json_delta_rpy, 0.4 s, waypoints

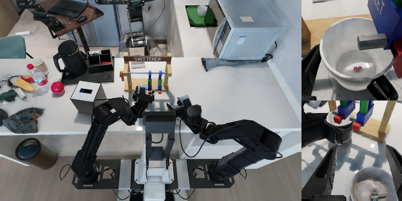R 280 -92 199, 85 44 -28, 46 -89 0, 59. L 424 50 94, 95 -14 -29, -15 -99 0, 88. Camera -172 32 904, 55 -2 -84, -1 -100 1

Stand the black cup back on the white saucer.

{"right": {"position": {"x": 0.0, "y": 0.0, "z": -0.2}, "rotation": {"roll": 0.0, "pitch": 0.0, "yaw": -0.1}, "grip": 0.60}, "left": {"position": {"x": -83.3, "y": 111.6, "z": 20.1}, "rotation": {"roll": -0.3, "pitch": -0.1, "yaw": 21.6}, "grip": 0.47}}
